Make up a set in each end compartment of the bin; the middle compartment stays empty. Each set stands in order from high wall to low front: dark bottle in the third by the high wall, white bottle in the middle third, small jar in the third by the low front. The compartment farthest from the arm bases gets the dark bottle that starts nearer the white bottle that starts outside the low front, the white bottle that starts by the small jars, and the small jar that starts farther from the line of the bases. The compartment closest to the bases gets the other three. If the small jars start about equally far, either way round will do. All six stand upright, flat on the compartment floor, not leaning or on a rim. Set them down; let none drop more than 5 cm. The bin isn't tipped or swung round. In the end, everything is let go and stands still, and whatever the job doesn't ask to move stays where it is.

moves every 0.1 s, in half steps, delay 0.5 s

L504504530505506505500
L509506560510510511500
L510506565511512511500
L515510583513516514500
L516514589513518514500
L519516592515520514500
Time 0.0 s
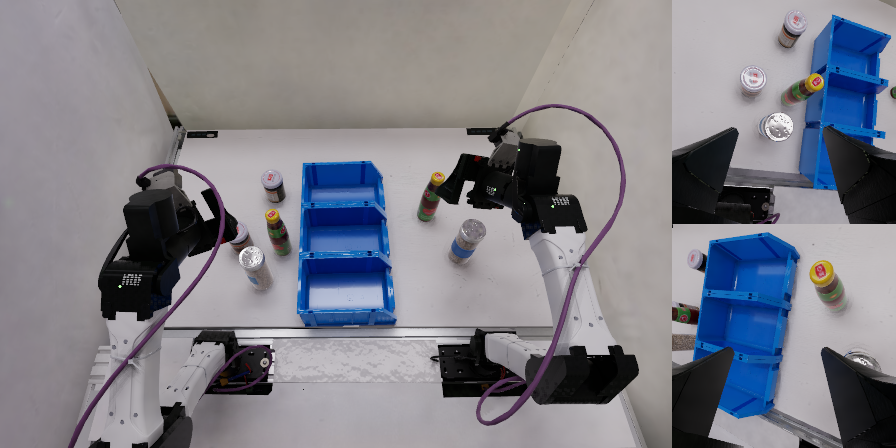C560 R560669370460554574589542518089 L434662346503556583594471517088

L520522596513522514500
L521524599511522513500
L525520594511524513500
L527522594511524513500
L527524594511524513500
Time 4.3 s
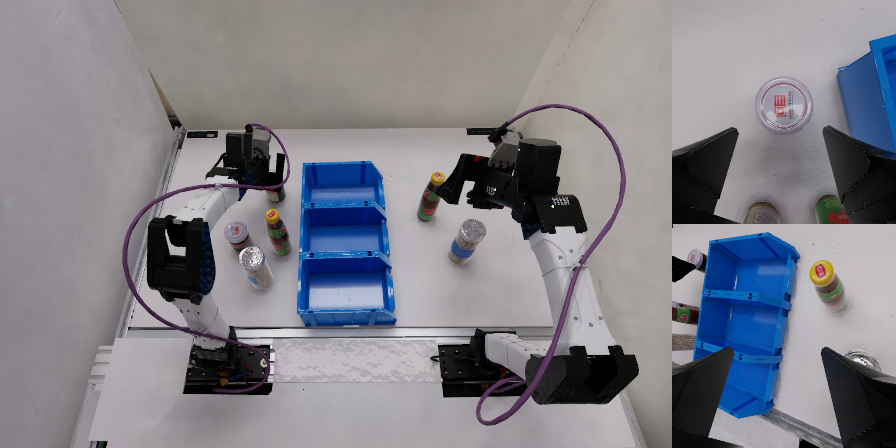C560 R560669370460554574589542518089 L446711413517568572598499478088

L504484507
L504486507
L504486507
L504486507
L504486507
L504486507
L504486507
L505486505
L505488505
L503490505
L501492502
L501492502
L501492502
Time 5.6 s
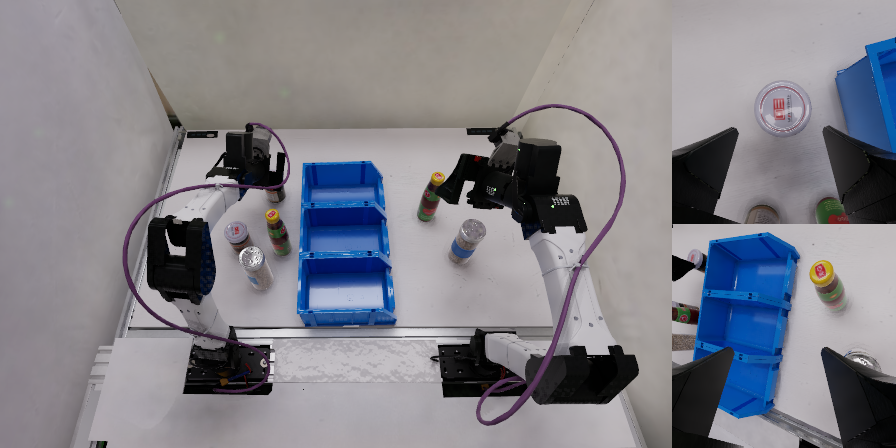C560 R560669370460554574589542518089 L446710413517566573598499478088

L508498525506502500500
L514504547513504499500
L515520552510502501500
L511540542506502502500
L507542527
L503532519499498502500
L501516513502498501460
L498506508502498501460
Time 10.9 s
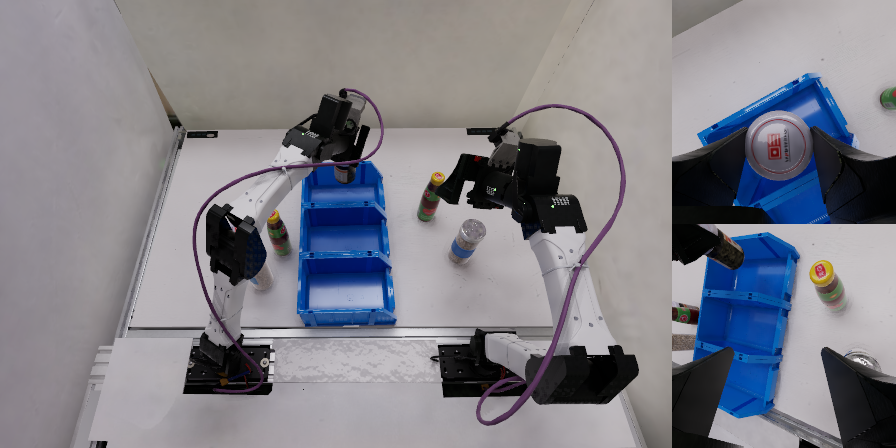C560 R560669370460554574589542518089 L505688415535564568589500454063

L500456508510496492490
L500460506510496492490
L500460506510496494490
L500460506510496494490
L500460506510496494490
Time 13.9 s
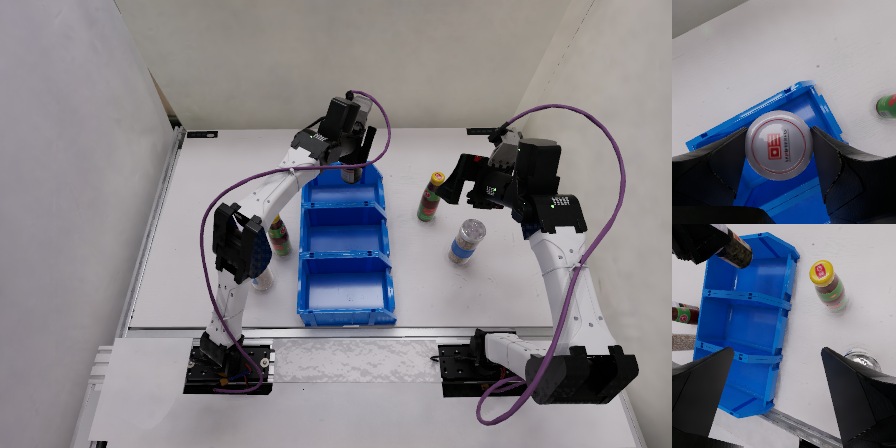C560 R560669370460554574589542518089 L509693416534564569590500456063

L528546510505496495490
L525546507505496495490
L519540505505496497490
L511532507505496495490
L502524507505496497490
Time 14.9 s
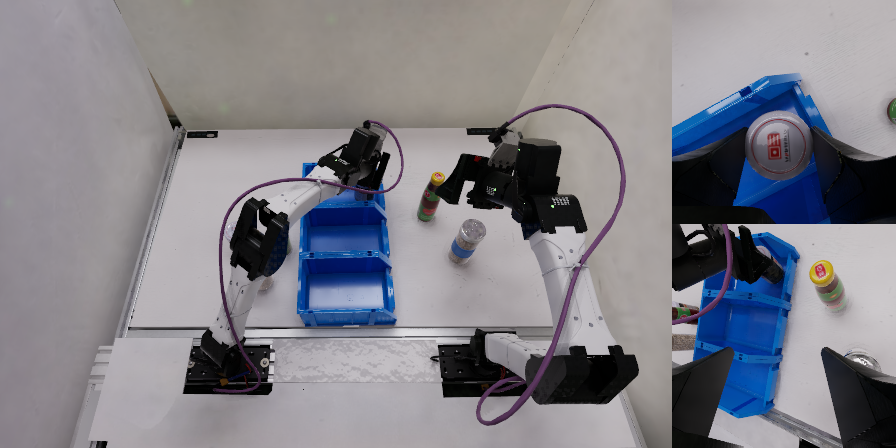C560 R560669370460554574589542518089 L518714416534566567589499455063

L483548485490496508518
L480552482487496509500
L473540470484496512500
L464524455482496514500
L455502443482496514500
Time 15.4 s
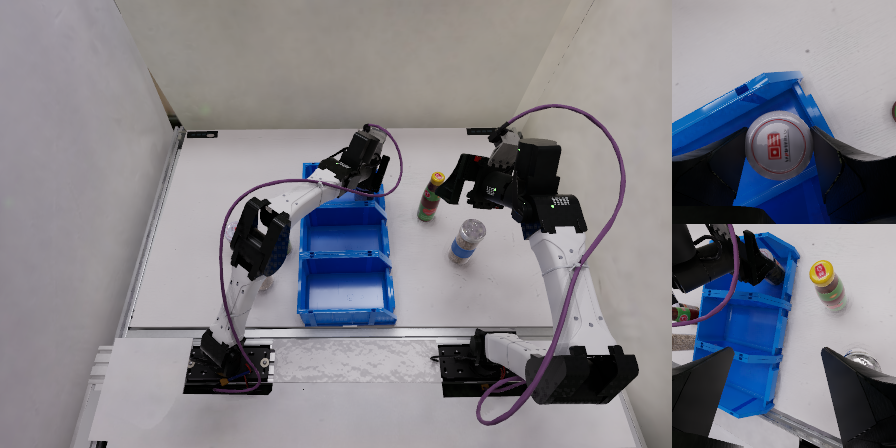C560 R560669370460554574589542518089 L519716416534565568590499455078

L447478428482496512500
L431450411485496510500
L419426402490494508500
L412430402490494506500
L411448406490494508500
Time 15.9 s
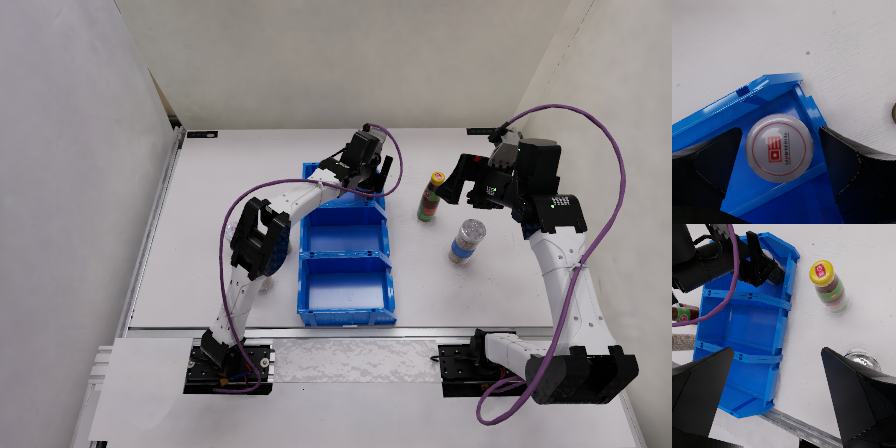C560 R560669370460554574589542518089 L518717415533567567590500456080

L417474416487494509500
L414494417483494510500
L411500416482494512500
L412498419482494512500
L411490416485494510500
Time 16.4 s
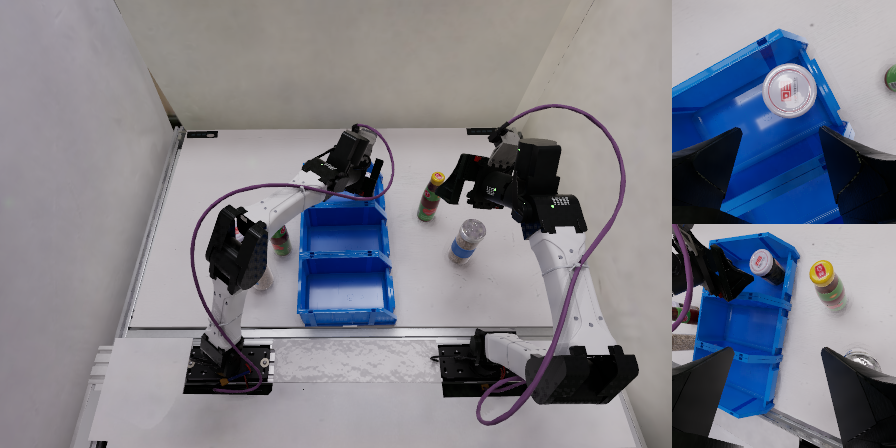C560 R560669370460554574589542518089 L508702402532567567590500456080

L408486418485494508500
L406494419483494510500
L404498418483494510500
L406502417483494510500
L411512416480496511500
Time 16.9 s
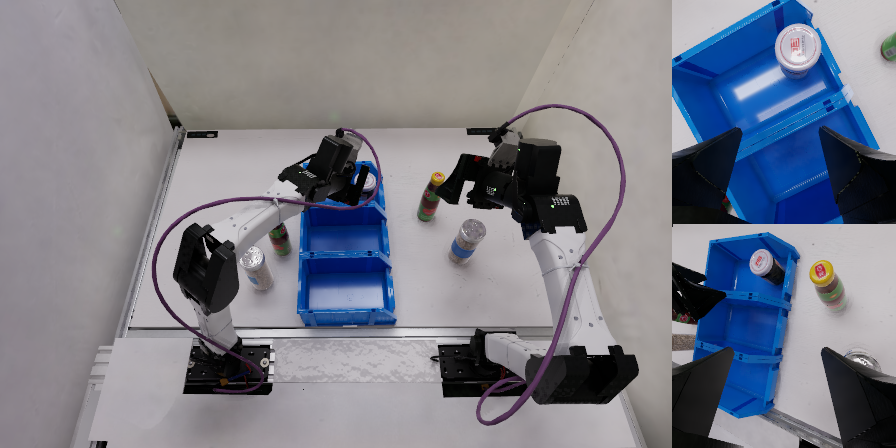C560 R560669370460554574589542518089 L499695391532568566590500456080

L412512412480496511505
L410514412481498509505
L413522415480498511500
L412526412480500511500
L412528410480500511500
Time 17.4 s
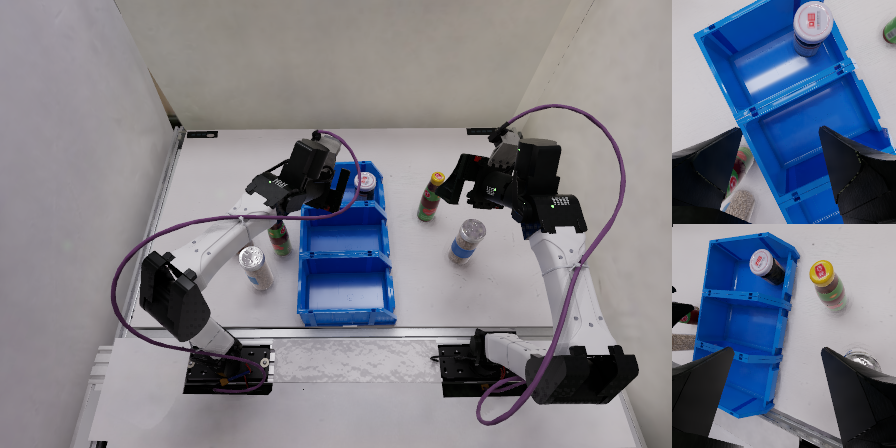C560 R560669370460554574589542518089 L486686380530568567591500459080

L418536412478502511500
L417538409478502511500
L419542408478504511500
L424548411478504511500
L423552409477506510500
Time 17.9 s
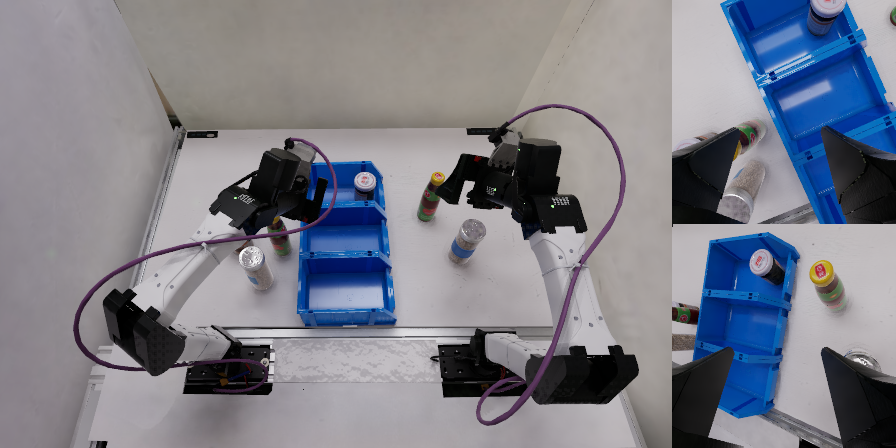C560 R560669370460554574589542518089 L474681369529567568592500462084

L421554408477506508500
L428558414477506508500
L432560415480506507500
L440560422481506507500
L450560433480506505500
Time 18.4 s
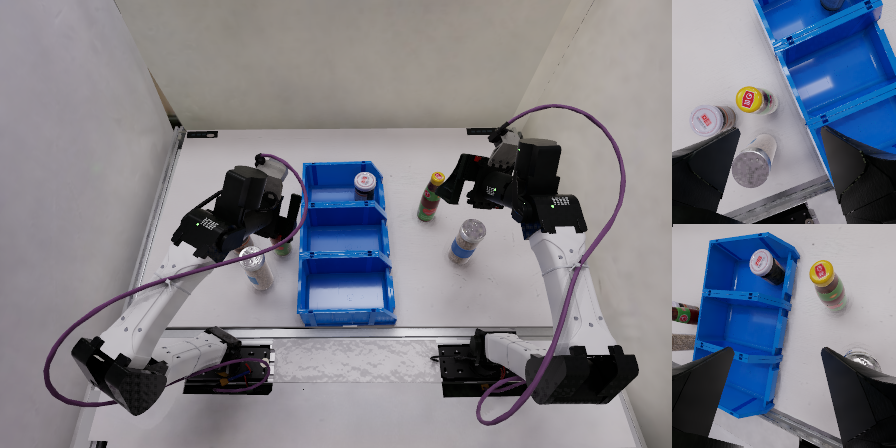C560 R560669370460554574589542518089 L461679358528567569593500463084

L458566449482504506500
L468568465484504504500
L476574473482504504500
L487568480485504502500
L495554486487504501500
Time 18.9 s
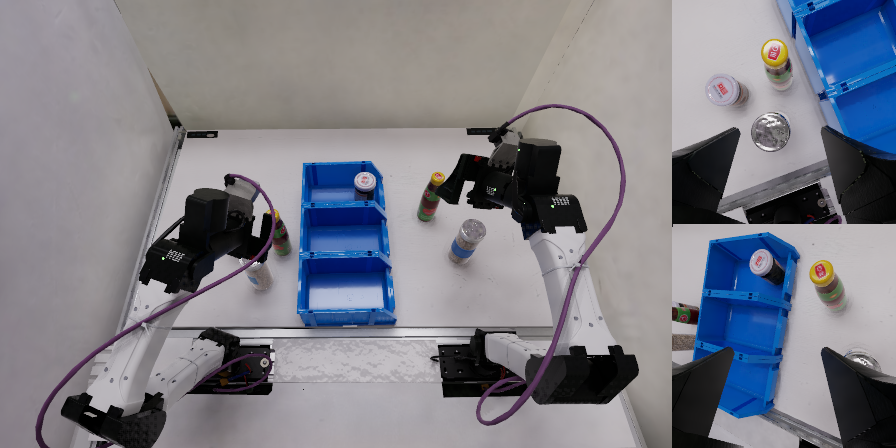C560 R560669370460554574589542518089 L448680347526566571594500465084

L501552490487504501500
L503552490485504500500
L501552490485502500500
L501554490485502500500
L501548488485502500500
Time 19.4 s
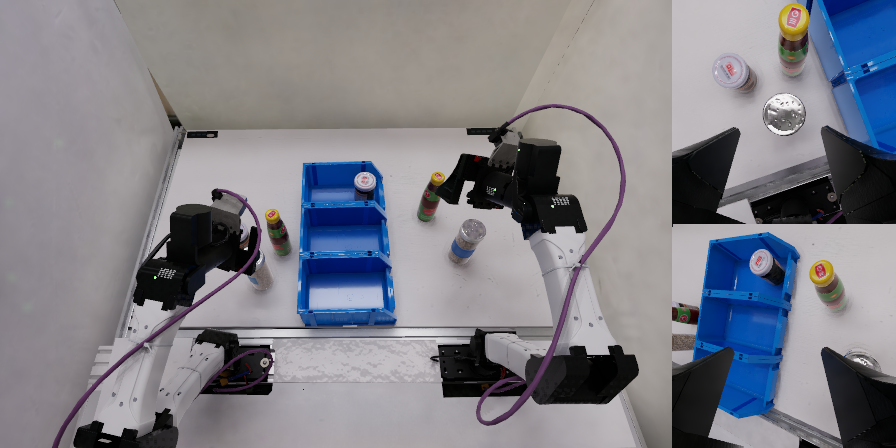C560 R560669370460554574589542518089 L443686345524567570594501466084

L500542485485502500500
L500536485487502501500
L500536485487502501500
L500536484485502500500
L498538483485500500500
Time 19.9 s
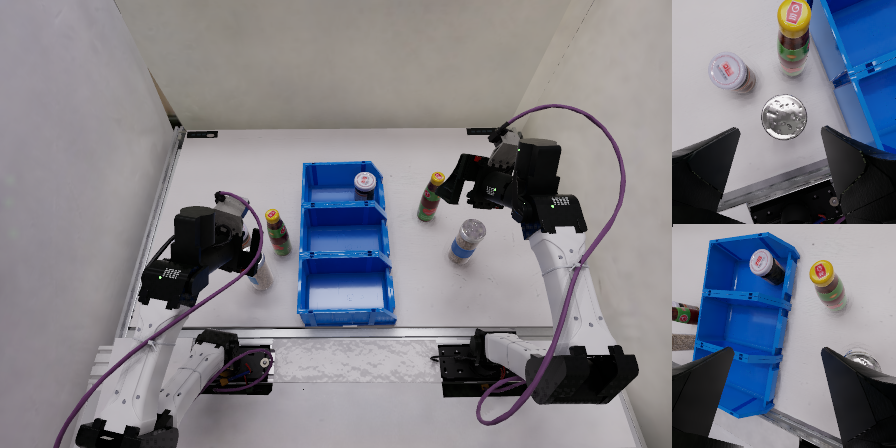C560 R560669370460554574589542518089 L443689346524567570594501466084

L498538483485500500500
L498538483485502500500
L498538483485502500500
L498538483485502500500
L499538481485502500500
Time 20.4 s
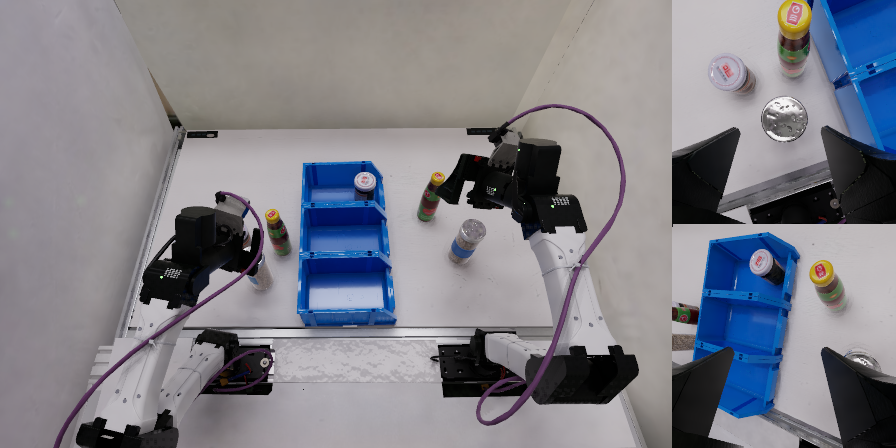C560 R560669370460554574589542518089 L443689346524567570594501466084

L499538481485502500500
L498534483487502501500
L500526485490502499500
L500526485490502499500
L500526485490502499500
L500524485490502499500
L500524485490502499500
L499520487491500502500
L499516489491500502500
L497516489491500502500
L495516488491500502500
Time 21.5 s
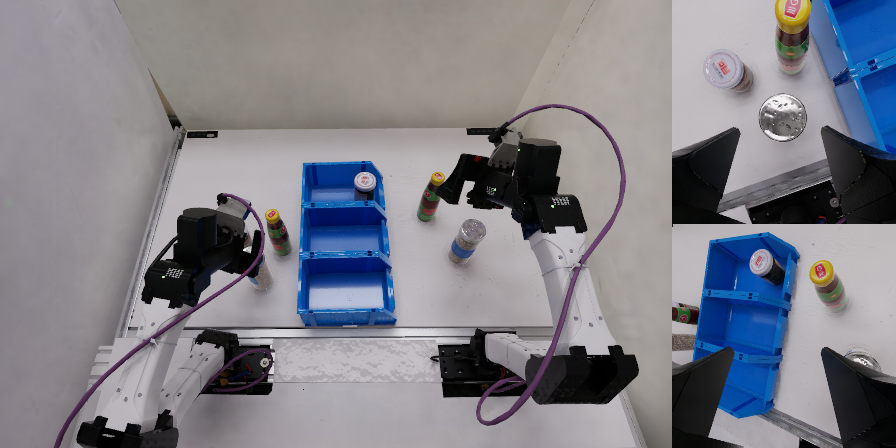C560 R560669370460554574589542518089 L443691345525568569594500466084

L497516489491500502500
L497516489491500502500
L497516489491500502500
L497516489491500502500
R504496509508502494500 L500532500491498502500
R507494519517502490500 L503548511491496502500
R510492525524502486500 L506564522494496500500
R509490527531500484500 L508568533496494501500
R507484529537498485495 L508560531
R508478531541498484495 L507550527
R508478533543498487493 L506540518500494500500
R507478535543496485500 L503536511498496499500
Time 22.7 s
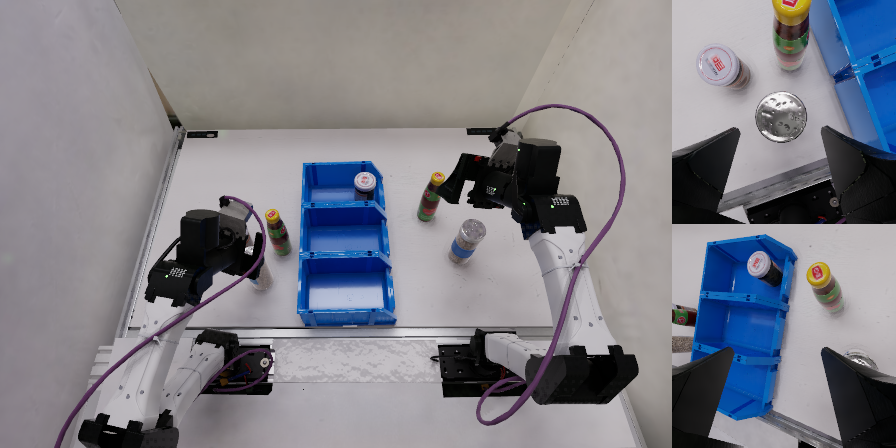C560 R562670371462554575590539517089 L444697346525571566594499465084

R507476535543496487495 L502522507498496499460
R510476534543496487500 L501518504498496501460
R510474534545496487500 L499510502498496501460
R510474532545496487500 L499508502498496499460
R510472532545494487495 L499508502498496499460
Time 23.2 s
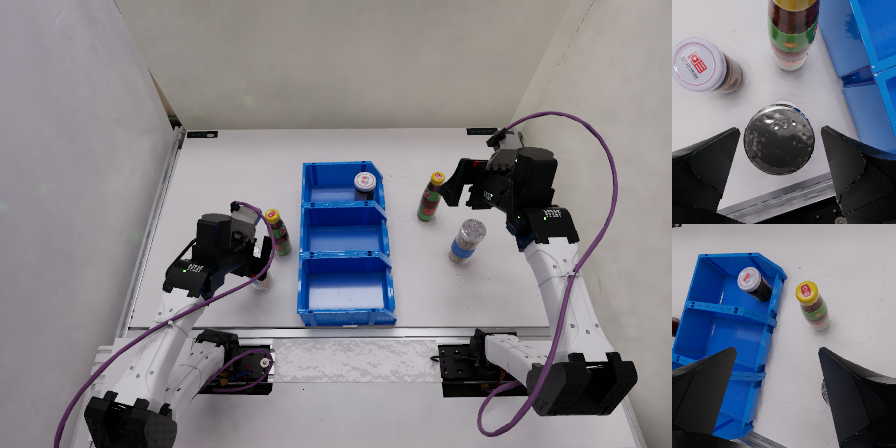C560 R563671374465544583593530524082 L445707349524572565594499466084

R510472532543494487495 L499508502498496499460
R512474532541494486494 L497490497496496501490
R509480529539494486500 L496474493493494502490
R507486529533496486500 L499446496493494502490
R505494528528498487500 L505416497496492501490
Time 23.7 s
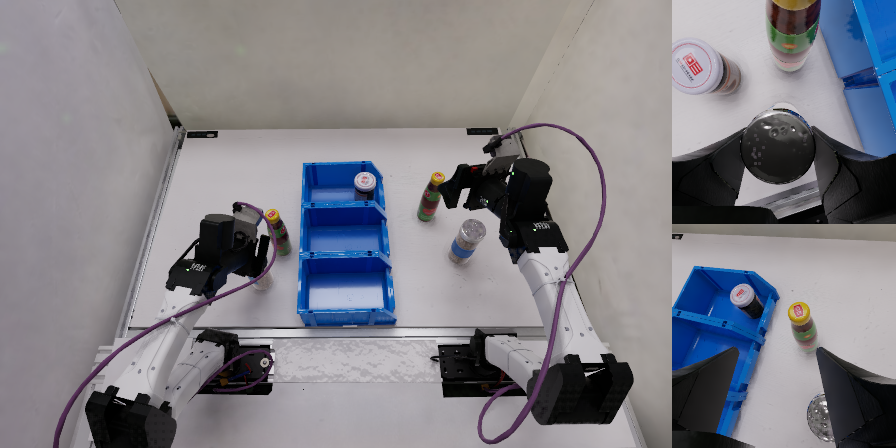C560 R564673379465531588593519530078 L445708349524573564594499466060

R505494528522498487500 L509406505502494501490
R501502527518498488500 L519402507504494499490
R499508527514500487500 L525408507504494499490
R498512524513500489500 L529408506
R496514522511500490500 L538406512504496499490
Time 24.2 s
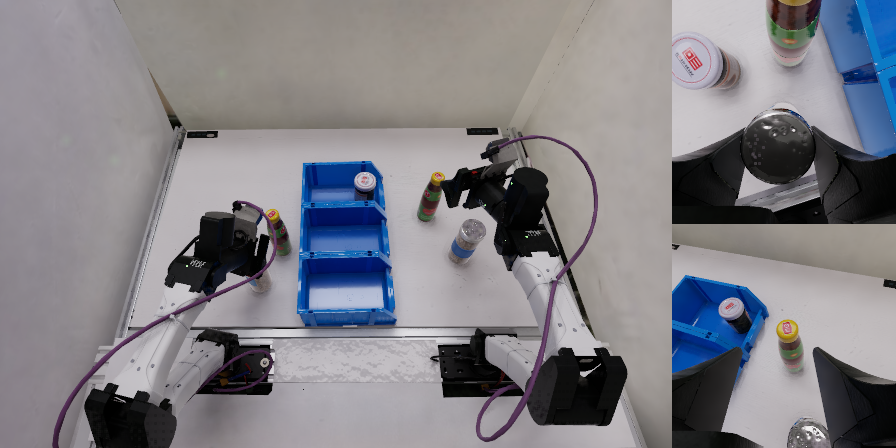C560 R565674383464519591593508535072 L445705349523576561594499467060

R492512521508500494500 L542408513504496499490
R490510520507500496500 L545410516506496500490
R493504517507500496500 L530430510506494500490
R494508513505500497500 L533434515507496498490
R495508511 L540440521507496498490
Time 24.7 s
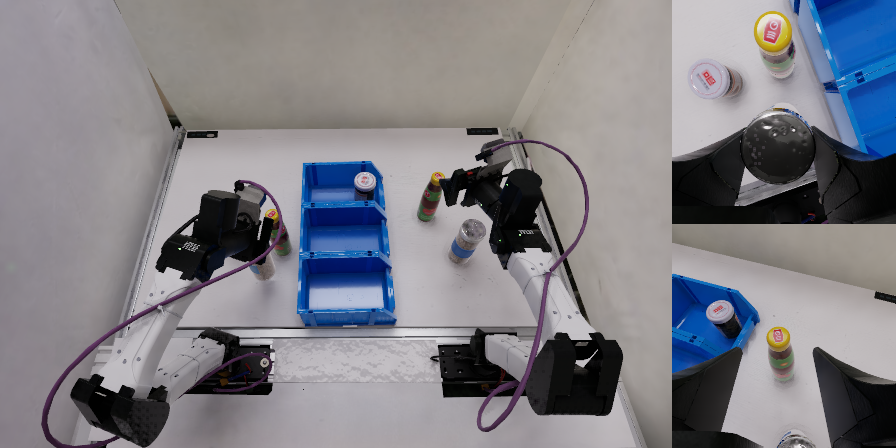C560 R566677387465517592593502535072 L451688351524574562594499465060

R493512511 L559434528507500498490
R494512509 L553440527509500496490
R494506507 L552446537510502494490
R497498505 L548454544510502494490
R497494505 L559452557512504495490
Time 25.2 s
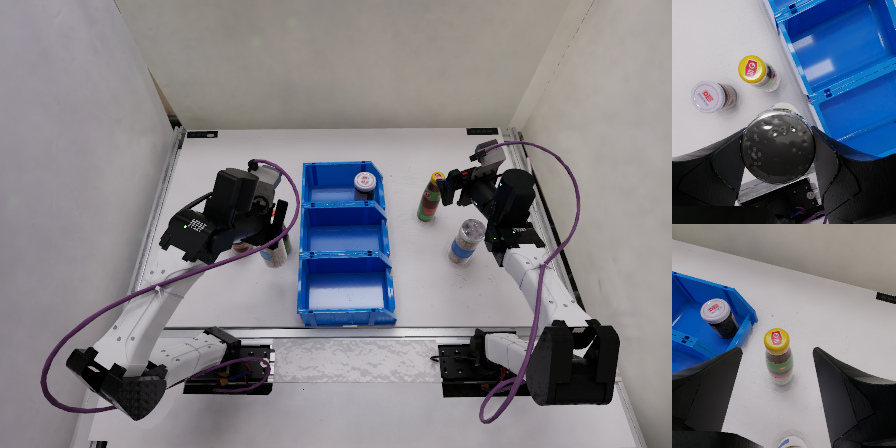C560 R565680389464517592593501536072 L460678353526574561592500462060

R497496503 L552458547512504495490
R497496503 L547460556512506493490
R497498503 L542460569514506493490
R497498503 L544456582515508492490
R497498503 L543460596514510493490
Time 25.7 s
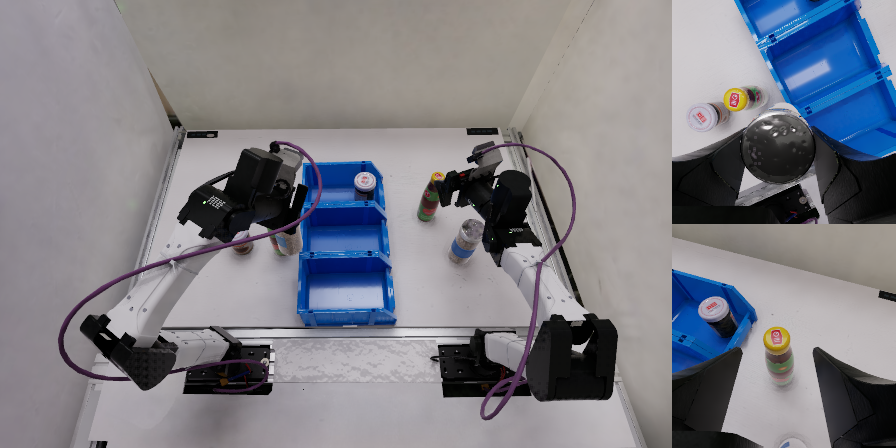C560 R564682390464518592593501536072 L472672360529574560590499457060

R497498503 L535464601512510493490
R497498503 L526464596514510493490
R497498503 L524464595514510493490
L522466595514510493490
L523464593512510493490
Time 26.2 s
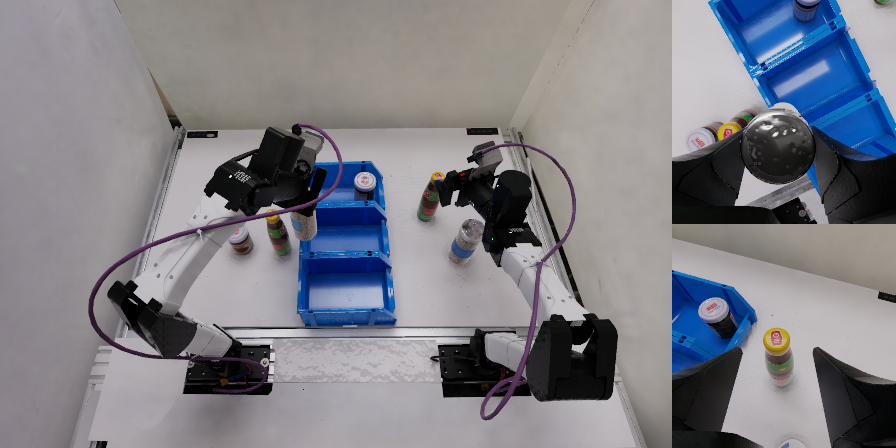C560 R564682390464517592593501536072 L480672371531575559588500453060

L520470586512508493490
L516474573510508494490
L512476555510508494490
L508474546510506494490
L504472532509504496490
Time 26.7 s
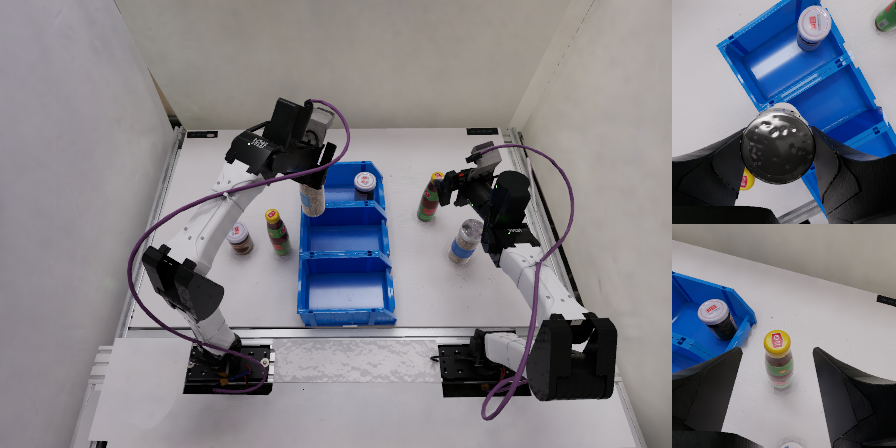C560 R564681390465516592593499536072 L484672389534574558587500450060

L504472530509504496490
L503472526509504496490
L502474525508502494490
L500476523507502496490
L500474523508500494490
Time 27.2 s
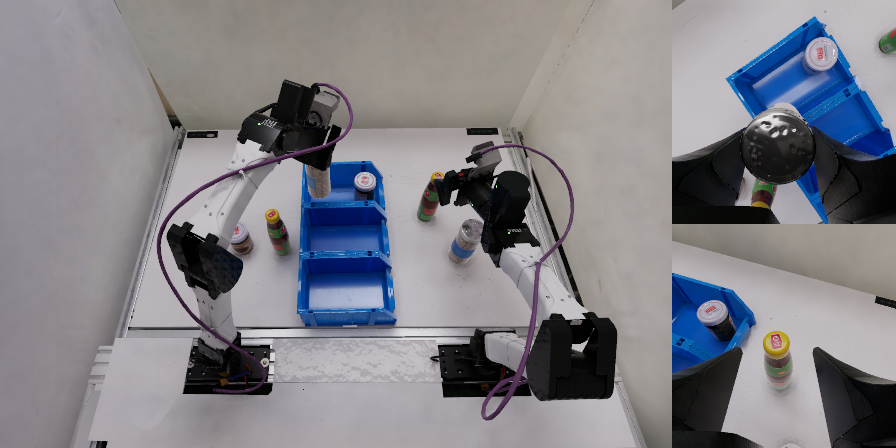C560 R564681391465516592593499536072 L487674400536573558585500448060

L502474523509500496490
L501472519510502494490
L500470516510502494490
L499468512509502496490
L499466510510500494490
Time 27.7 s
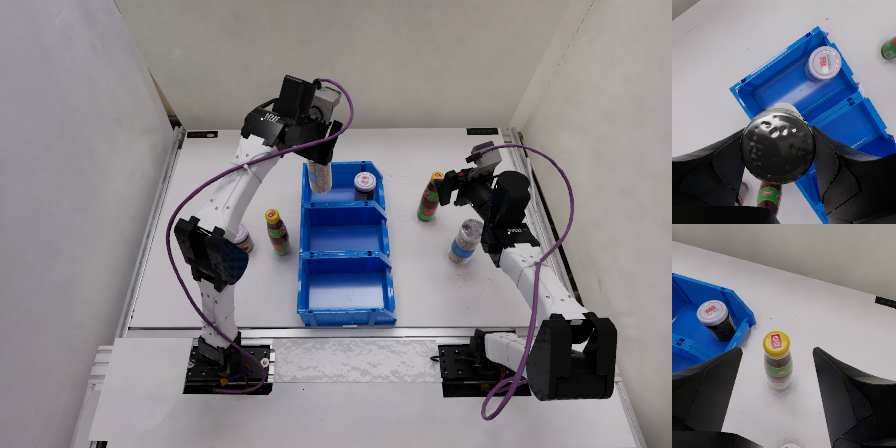C560 R564681391465516592593499536072 L487674404537572559585500447060

L502468509510500494490
L500470506507500496490
L500470506507500496490
L500470506507500496490
L500470506507500496490
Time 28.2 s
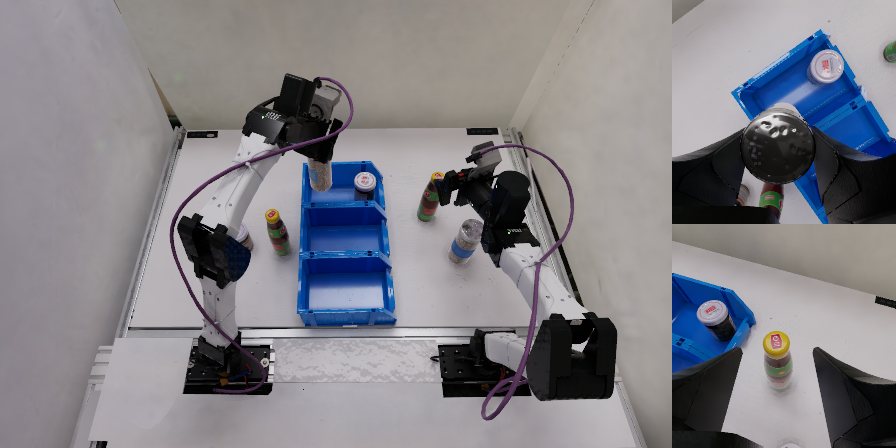C560 R564681391465516592593499536072 L487675406537572559585500447060

L498472506507500496490
L498474506507500496490
L499480504507500496490
L499480504507500496490
L499480504505500497490
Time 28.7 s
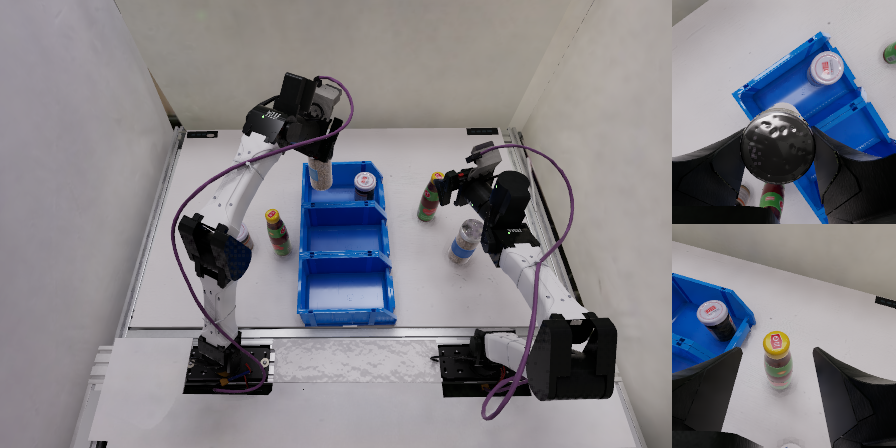C560 R564681391465516592593499536072 L488674406537572559585500447060

L499480504505500497490
L499480504507500496490
L499480504507500496490
L499482504505500497490
L499482504505500497490
L499482504505500495490
L499482504505500495490
L499482504505500497490
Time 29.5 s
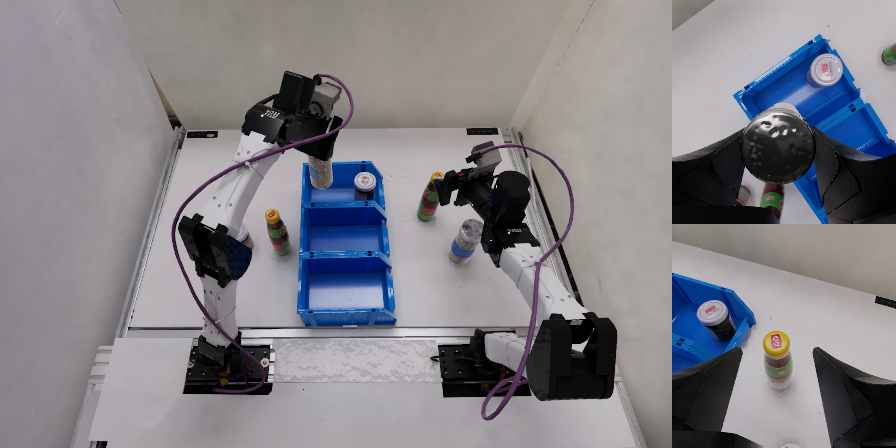C560 R564681390465516592593499536072 L488673406538571559585500447060

L499482504507500498490
L499482504507500498490
L499482504507500498490
L499482504507500498490
R495508517502502501500 L508490510510498494490
R491516533506502502500 L517498515515496492490
R485532548505502503500 L524518513512494493490
R484536554509502505500 L528524505512494493490
R485526550511502505500 L530514504515492492490
R486516544511502505500 L535508499515494490490
R489504534511502505500 L537504502515494490490
R490498528509502505500 L534504503515494490490
R494488521509502505460 L534512505513494491490
R496480515511502505460 L536520505512494493490
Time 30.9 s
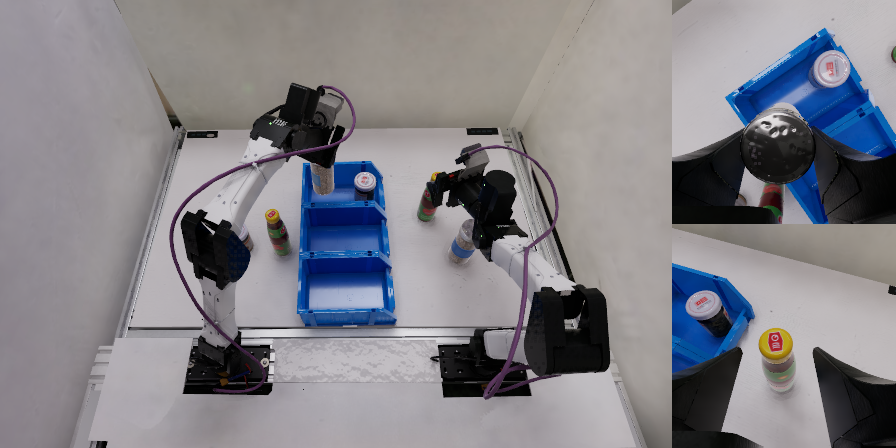C560 R561693397464521591593501537072 L489685408536573558585500447060

R499472512511504505460 L536522505510496494490
R499470510511502505462 L538528506510496494490
R499470510511502505462 L536530505508496494490
R499470510511502505462 L534538505505496495490
R499444512517502505490 L526538503503496497490
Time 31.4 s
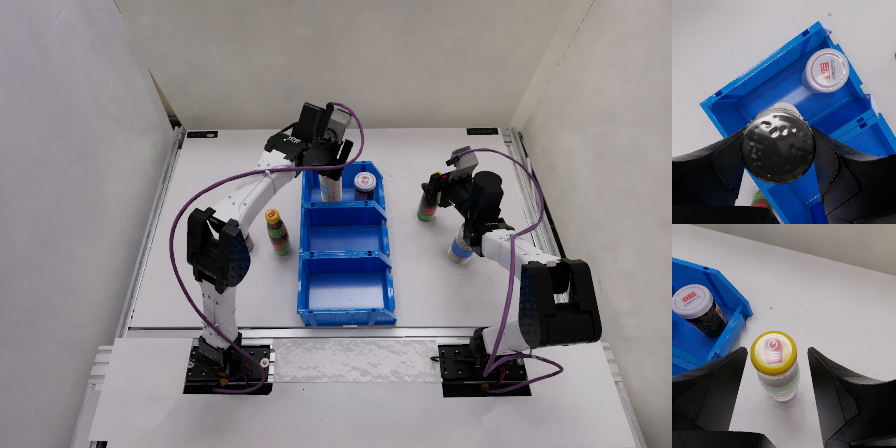C560 R559699400464523591593501537040 L495695407537572559585499448060

R498418516523502506490 L522538504
R498396516525502507490 L512540501
R497374518529502506490 L509538498500494500490
R493358517529502506490 L505536495497496503490
R489342518531500506490 L505530495495496503490
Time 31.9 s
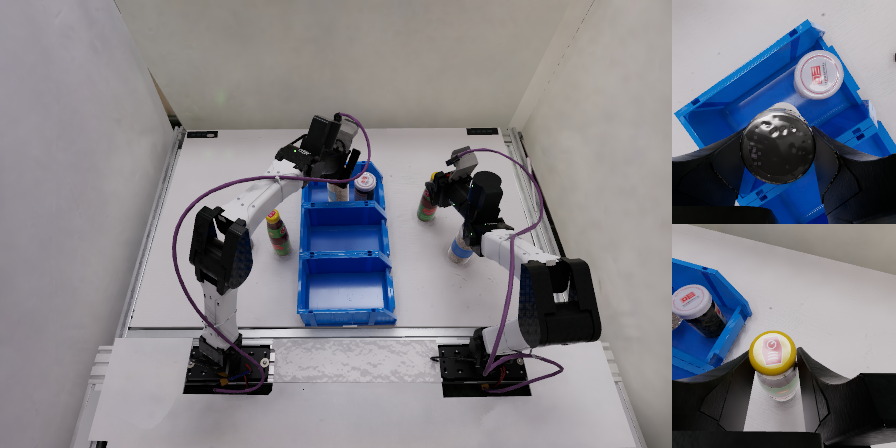C560 R559699400464523591593502536040 L499701407538570560585499447060

R489342520533500507490 L505524495497496503520
R492346523539500508490 L505520495498496501520
R494354521541500509490 L505518495498496501519
R484344523541500509490 L505524491495496503500
R486344523541500509490 L501528488493496504500
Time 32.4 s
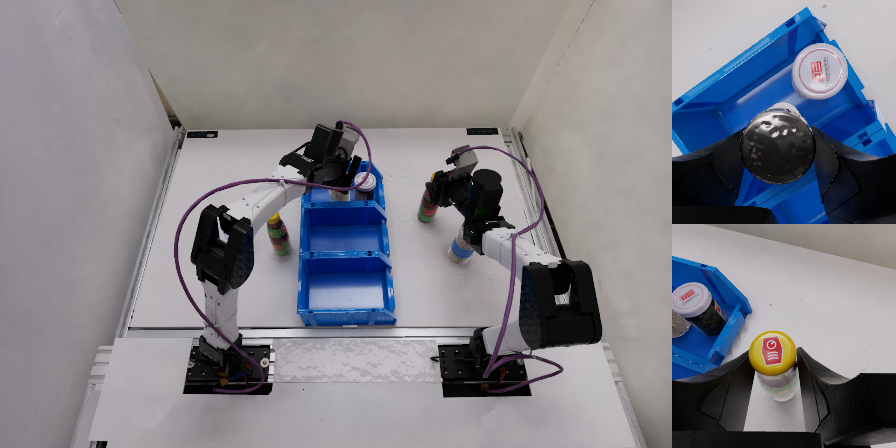C560 R559699399465527590594503535040 L499706406538571559585499447060

R486342523542500507490 L502528486493496504500
R491344525545500508490 L502528486493496504500
R496352522544502507490 L502530486493496504500
R496356522544500507490 L500530485493496504500
R496356522544500507490 L500530485492496506500
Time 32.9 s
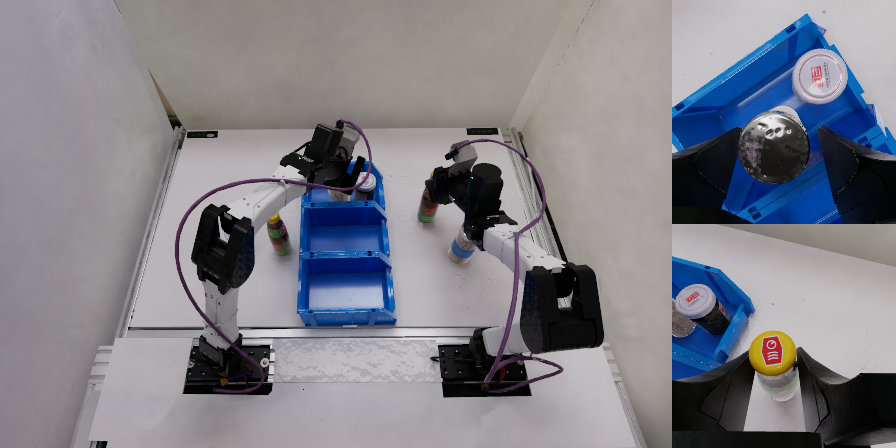C560 R558696399465530589593503536040 L500706407538570561585499447078

R496354522545500508490 L500530485492496506500
R496352524545500508490 L500530484490496506500
R496352524545500508490 L500530484490496506500
R496352524545500508490 L500530484490496506500
R496352524545500508490 L500530484490496506500
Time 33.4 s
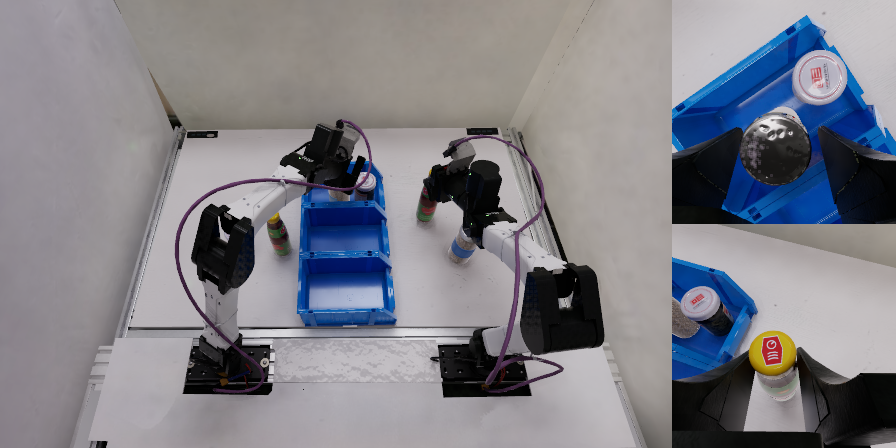C560 R557695400465530589593503536040 L500705407539569561585499447078

R496352524545500508490 L500530484490496506500
R496356522545500508490 L500530484490496506500
R500500500500500500490 L500500500500500500500
R500500500500500500490 L500500500
R501532498490500499490 L497496503
R500528500492500498490 L497496503
R499518504 L497496503
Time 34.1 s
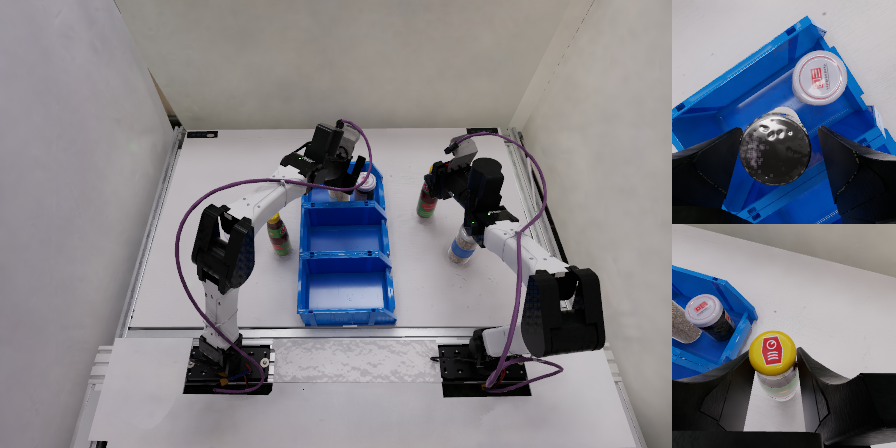C560 R557687401465523591593502536040 L500706407538569561585499448078

R500512506 L497496503
R500510508 L497496503
R500508508 L497496503
R500508508 L497496503
R500508508 L498496501
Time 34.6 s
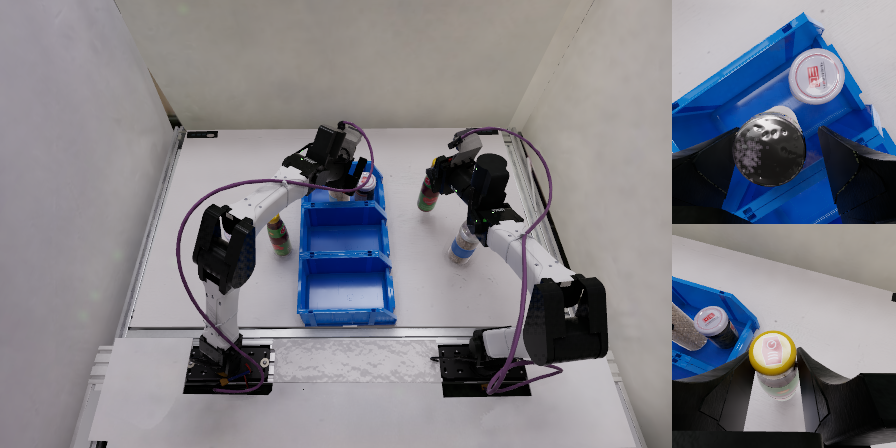C560 R557685400465523591593502536040 L501706407538570561585499448078

R500508508 L498496501
R500508508
R500508508
R500508508
R500506508
R499500504
R499498502 L500496500
L500494500
L500494500
L500494500
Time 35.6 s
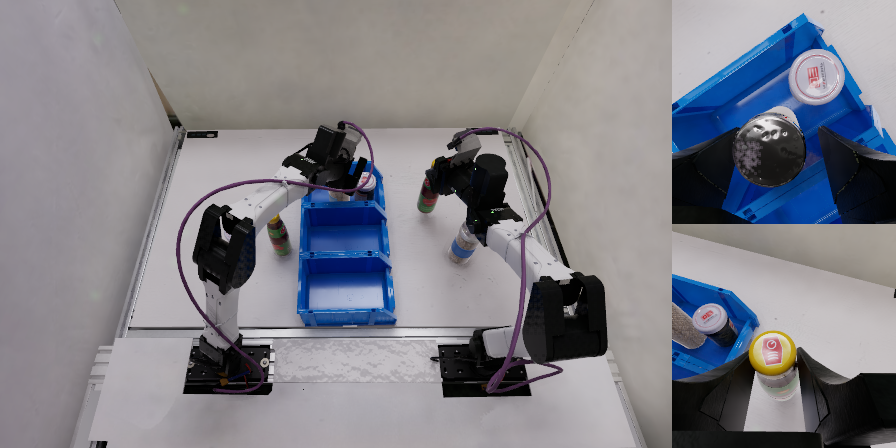C560 R557687400465525590593502536040 L501706407538570561585499448078

L500494500
L500494500
L500494500
R501504498 L500494500
R501504498 L500496500
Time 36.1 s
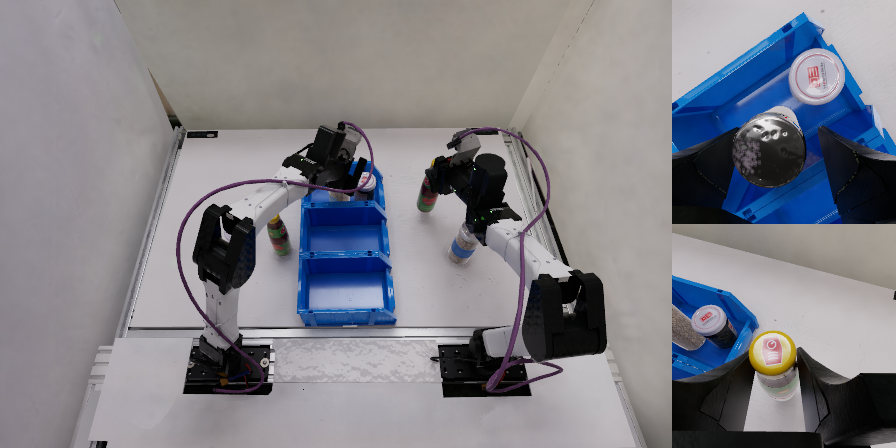C560 R557686401465524591593502536040 L501707407538570561585499448078

R501504498 L500496500
L500496500
L500496500
L500496500
L499496502
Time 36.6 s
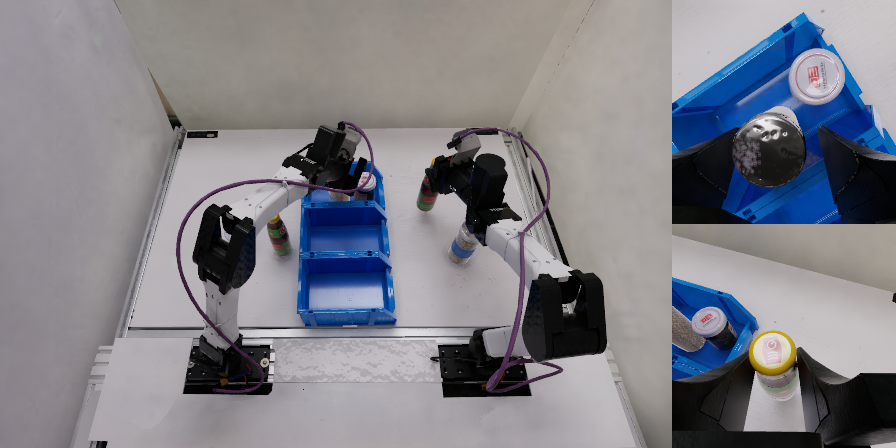C560 R557686401465523591593502536040 L501707407538570561585499448078

L499496502
L500496500
L500496500
L500496500
L500496500
L500496500
L500496500
L500496500
L500496500
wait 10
R492496500500498500490 L494488490498500501500
R482492499498496499490 L489478480495500503500
R465478501498492499490 L484464475
R449464503496488499490 L481452472
R435440510498484499490 L475446470
R426416520502482501490 L471442469498496501500
R426412522506482502490 L454442465498494501500
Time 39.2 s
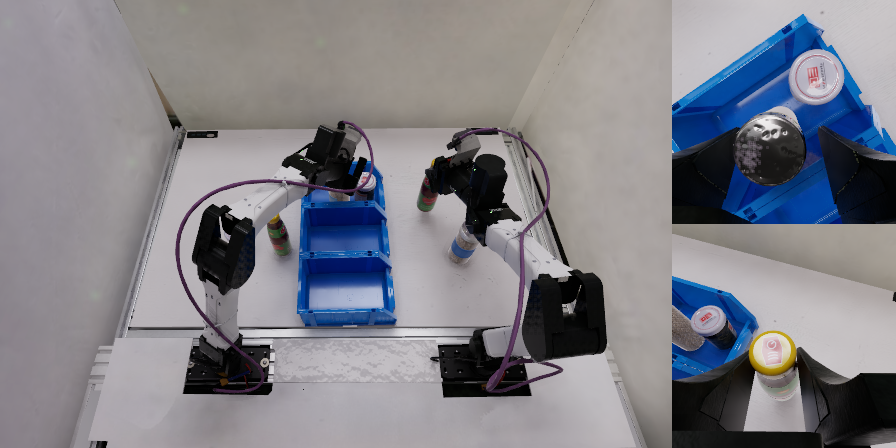C560 R557686401465523591593502536040 L501705406538570561585499448078

R429420518504482501490 L434444462498490501500
R443442514500486500490 L431458465496488501500
R445448512498486499490 L420480460493486504500
R443446512500484500490 L416500457488486505500
R444442510500484500490 L417512455486488507500
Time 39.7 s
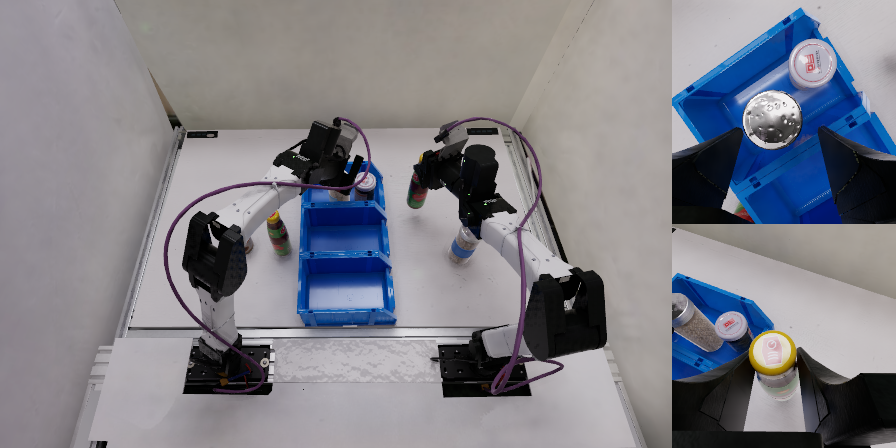C560 R546678402456523587590501544040 L497696401538570561585499448078

R440434509502482501490 L411510453486486507500
R438428508503482503490 L413502454488486505500
R438432506503482503490 L417504453488488505500
R436434506503482503490 L415506453488488505500
R434436505502482501490 L415508453488488505500
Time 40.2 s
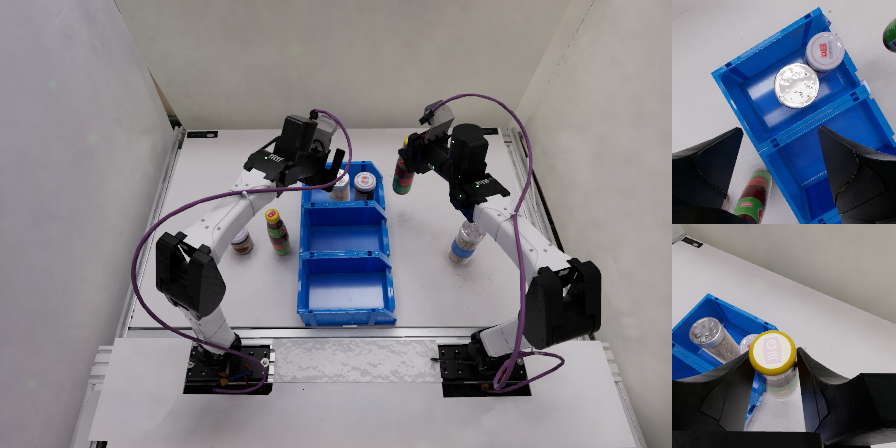C560 R536668404450521584586501551040 L484686395534568565589499454078

R437438504502482501490 L419514454486490505500
R433436503504480501490 L419514454487490503505
R433438503503480503490 L422512452487492503505
R435442501503482503490 L427516454485492500500
R429444502503480503490 L425518455487492501500
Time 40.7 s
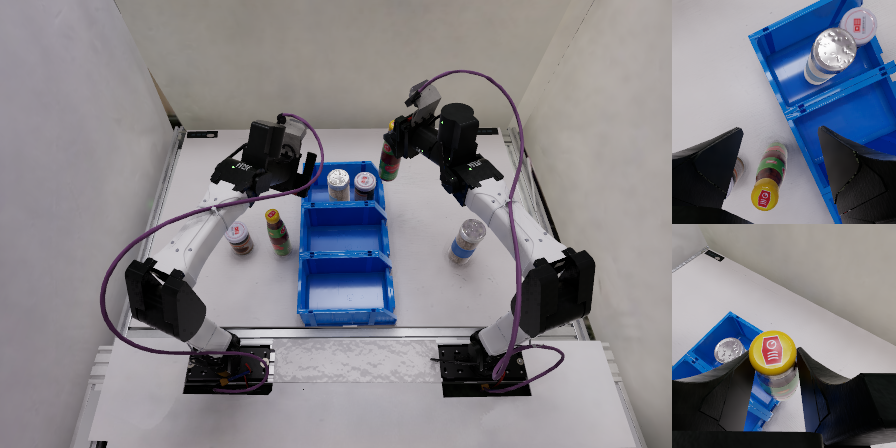C560 R526658407443519580581500558040 L467682388527568568593500463078

R423448500505480503490 L423522455488490499500
R428452499506480502490 L428528458487490501500
R421458500506480502490 L430538461490488499500
R418462499505480503490 L433550464492488498500
R428466499505482503490 L444554470492488498500
